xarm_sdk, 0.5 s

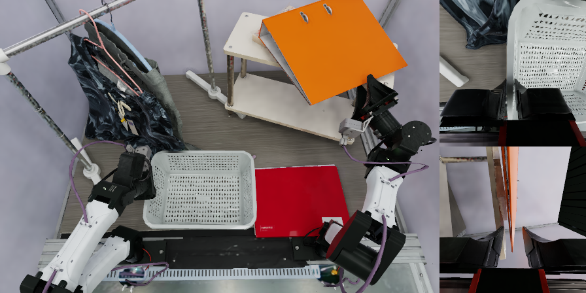R 345 -377 379, 85 49 18, -16 -9 98, 45. L 181 249 94, 55 -10 -83, -1 -99 11, 16. Camera -175 4 961, 51 2 -86, -2 -100 -3
right.set_servo_cartesian([344.6, -376.6, 379.5, 79.5, 0.1, 119.8])
right.set_gripper_position(442)
left.set_servo_cartesian([181.1, 248.9, 93.6, 172.5, -33.2, 3.4])
left.set_gripper_position(155)

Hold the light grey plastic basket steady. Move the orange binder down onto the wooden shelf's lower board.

right.set_servo_cartesian([376.6, -357.4, 384.8, 79.6, 1.9, 126.4])
right.set_gripper_position(450)
left.set_gripper_position(0)
